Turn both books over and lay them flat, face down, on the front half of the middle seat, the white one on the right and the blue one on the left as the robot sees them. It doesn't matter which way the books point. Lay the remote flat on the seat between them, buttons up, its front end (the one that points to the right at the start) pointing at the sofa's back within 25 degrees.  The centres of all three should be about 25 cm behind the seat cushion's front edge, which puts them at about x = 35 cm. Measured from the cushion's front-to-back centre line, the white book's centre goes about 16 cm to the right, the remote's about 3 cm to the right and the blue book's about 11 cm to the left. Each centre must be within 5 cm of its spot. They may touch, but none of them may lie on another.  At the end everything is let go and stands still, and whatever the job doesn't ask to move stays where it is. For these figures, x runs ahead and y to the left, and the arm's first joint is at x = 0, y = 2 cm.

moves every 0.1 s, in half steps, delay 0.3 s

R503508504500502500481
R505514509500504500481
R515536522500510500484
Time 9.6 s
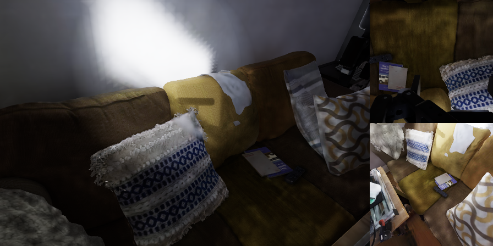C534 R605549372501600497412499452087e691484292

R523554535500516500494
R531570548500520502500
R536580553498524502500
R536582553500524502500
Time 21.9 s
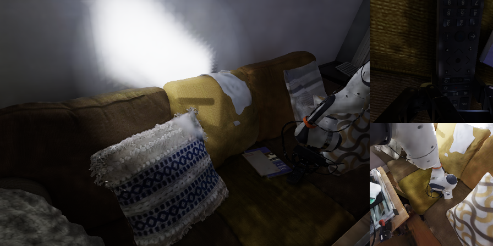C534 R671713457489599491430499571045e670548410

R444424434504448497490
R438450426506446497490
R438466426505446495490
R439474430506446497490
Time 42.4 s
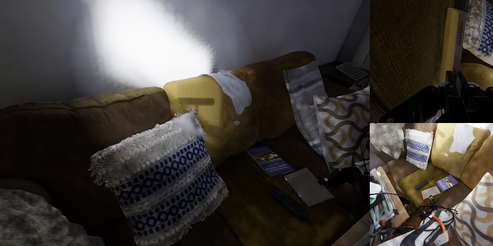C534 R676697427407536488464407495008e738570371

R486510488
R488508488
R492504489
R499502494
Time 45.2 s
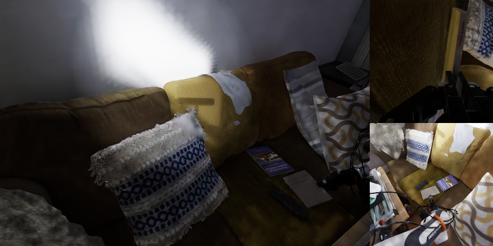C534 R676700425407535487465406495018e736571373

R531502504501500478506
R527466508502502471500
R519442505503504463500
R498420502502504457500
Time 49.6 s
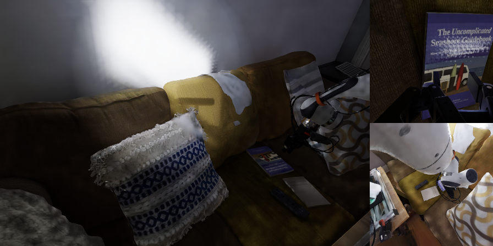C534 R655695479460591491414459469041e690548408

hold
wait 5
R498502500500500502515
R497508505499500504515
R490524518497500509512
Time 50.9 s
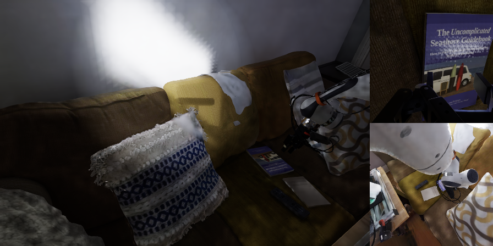C534 R654696479459591488415458470057e689551408

R487562534503502510500
R490558528505500507500
R491542522505500507500
R490538518505498505500
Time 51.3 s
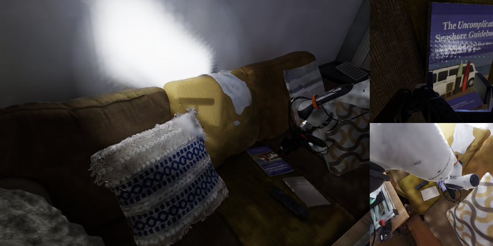C534 R653704483455588487416453473057e688561408

R492536513505498505500
R492532513505498505500
R491530509505498505500
R491528507505498505500e479536495
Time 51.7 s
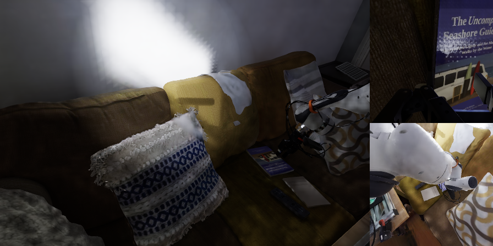C534 R652709484455588487416453473057e686568407

R489526508505498505500e479532497
R493520507505498505500
R493520507505498505500
R493520505505498505500
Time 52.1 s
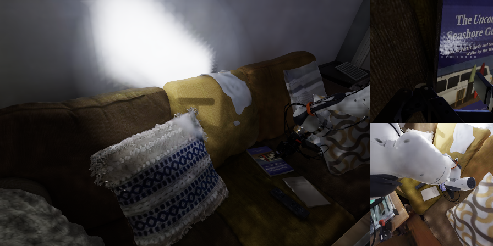C534 R650712484455588487416453473057e685571407

R495518507503498506500
R497514507503498506500
R499512508505500505500
R501510508505500505500
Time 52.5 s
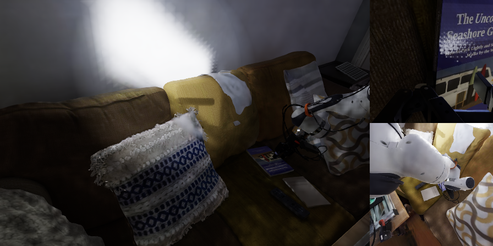C534 R649713483455588487416453473057e683573407

R501510506505500505500
R501508506505500503500
R501508506
R501506504
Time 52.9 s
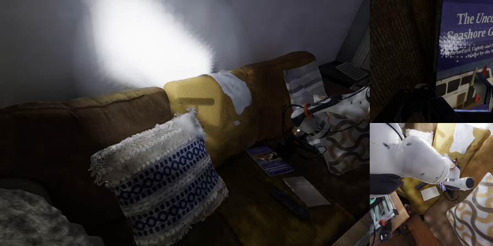C534 R649714484454588487417452473057e683574406

R501504504
R500502502
hold
hold
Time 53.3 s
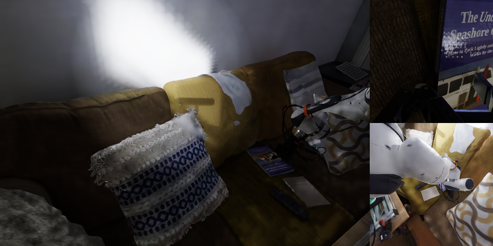C534 R649715484453587488417452472057e682575406

hold
R502500502500500500460
R502500502500500500460
R500500500500500500460
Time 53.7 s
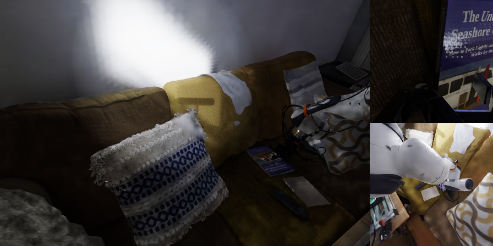C534 R649715484453587488417452472057e682575406

R497500496500500502460
R493500495500500502463
R495500495500498502464
R493492493500498500464
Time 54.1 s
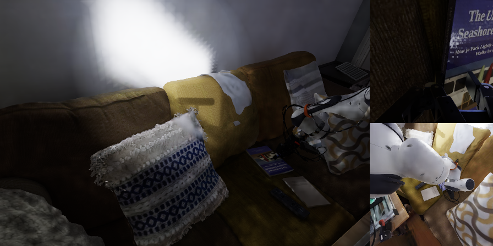C534 R650715485453588489417452472036e682575406

R493484493e495474507
R491462491
R492442487
R489420481498498498467
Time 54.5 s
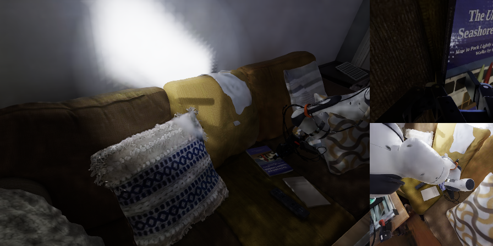C534 R649714485453587489417452472035e682574407

R488406473497498496470
R476386463497498496474
R465372453497500496477
R448360439497500492480
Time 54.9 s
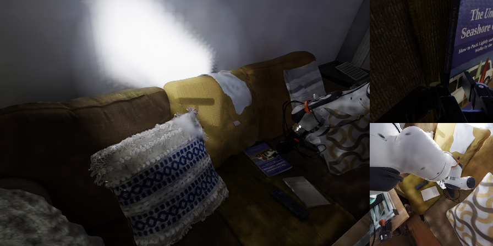C534 R646707486451587490418451471023e682567408

R437354429498502488483
R444354419499502480486
R455358412500504476489
R477372416502504473491
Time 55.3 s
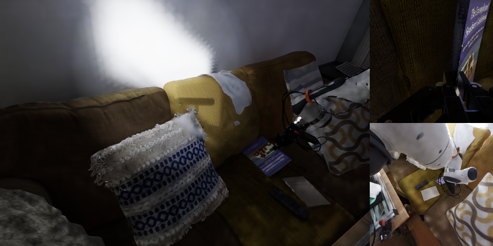C534 R639692484452587491418452469011e681550409

R499386423502506473494
R515408437501506478494
R520426455499506482494
R518444471500506488494
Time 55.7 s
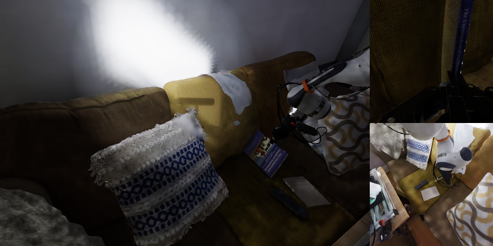C534 R630677475461592493414461468006e676531407

R516460484501506492494
R511468490501506494494
R509474495501506494494
R506474497499506496494
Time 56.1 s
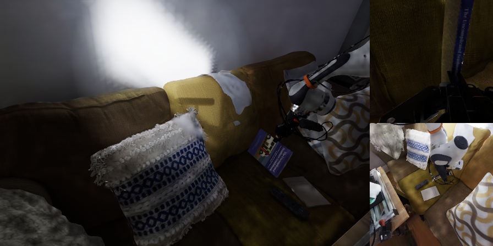C534 R631671470466594493412465468006e673522404

R504472499499506496494
R502472500
R502480498
R501488496
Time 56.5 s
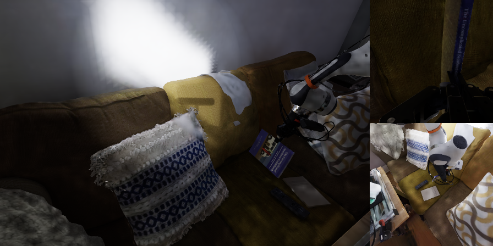C534 R632670470467594493411466469006e672520403

R501498496
R502504498
R502506500
R500506502
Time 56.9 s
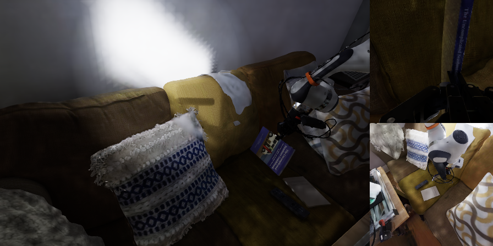C534 R632667470468594494410467470006e672517402

R498504502
R498504502
R498504502
R498504502
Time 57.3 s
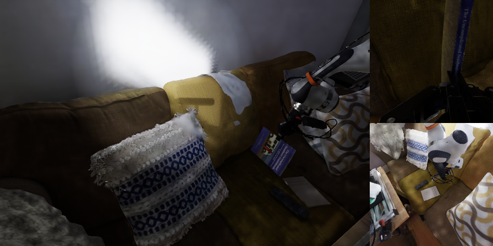C534 R632667469468595494410468470006e671517402

R498504502
R498504502
R493500497502498498494
R488496490
R476482471503496491494
R465470455504496485494
R458456437505496479494
R455444428507496477494
R456436422508496474494
R462432421510498474494
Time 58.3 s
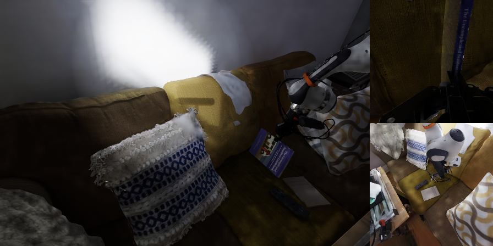C534 R627666465472596493410471468006e666514400

R466432420510498474494
R468434422511498476494
R478444436509498480494
R480450434509498480494
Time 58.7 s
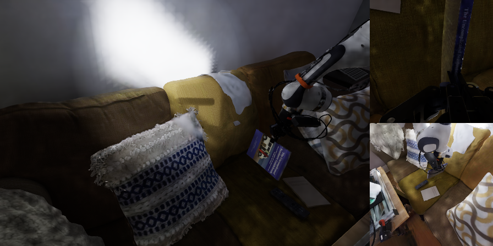C534 R618660455483598494408482465006e654506393

R482456430511498478494
R478460420513498476494
R480466430511498480494
R479476426513498480494
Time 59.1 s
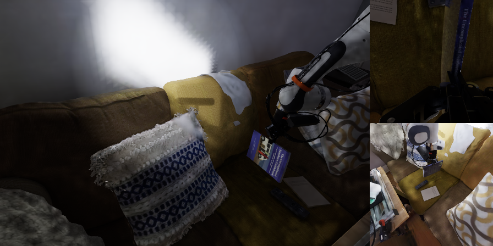C534 R612654445494600496408493462006e644499383

R485486423515496480494
R488494417517496475494
R489496427513496482494
R487500425515496482494
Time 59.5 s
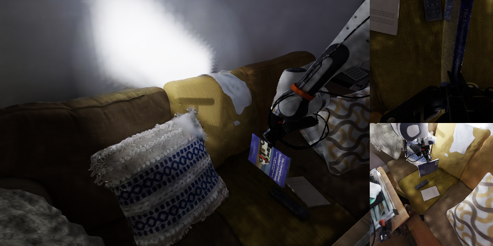C534 R607652434506600501408506460006e634496374

R487502425515496480494
R488506421517496477494
R490508433513498482494
R491514428513498478494
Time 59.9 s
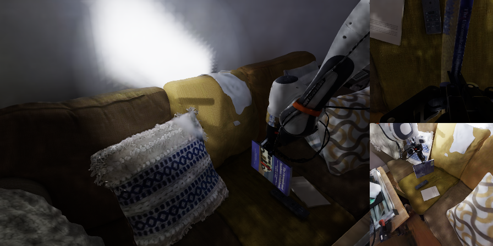C534 R604653422518598507411520459006e624495363

R493516428513498476494
R493516424514496472494
R495514438513496476494
R493516438514496474494
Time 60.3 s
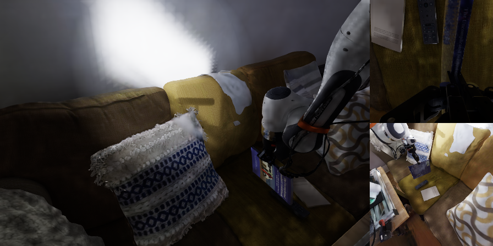C534 R600655410528595514414531459006e616496351

R491516439516496473494
R486518435516496469494
R486516449515496476494
R483530454516496471494
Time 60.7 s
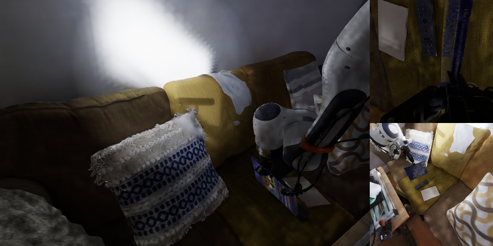C534 R598657397539590519420543459006e610499340

R483544454519496465494
R486546462517498467494
R482566472521498465494
R483584482522500460494
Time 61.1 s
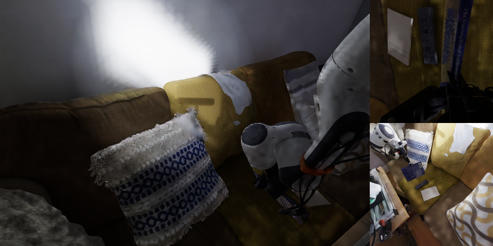C534 R596660387550582526427557461006e604505331

R489574494517500467494
R489586496517502465494
R491590495519502463494
R493576495516504469494
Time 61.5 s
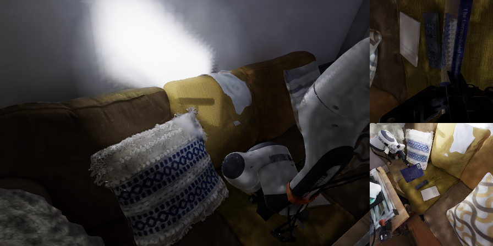C534 R593668383562570536439571466006e597518324

R491578493514504472494
R493572491512504474494
R495564491510504474494
R499550490507504481494
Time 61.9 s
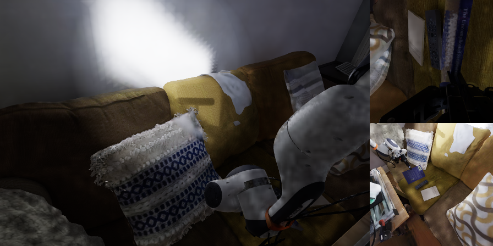C534 R591678383571557541450582473006e591536321

R501546490506506483494
R504540489504506485494
R506534487504506487494
R508534485502506488494
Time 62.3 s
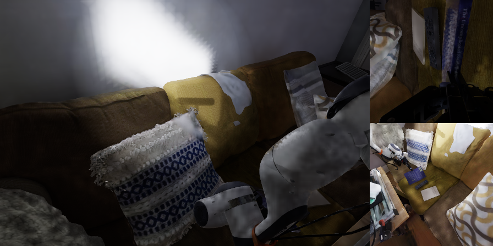C534 R589685383575548545458588477006e589549320

R510530484502508488494
R510530484502508488494
R510530486502508490494
R512530486501508490494
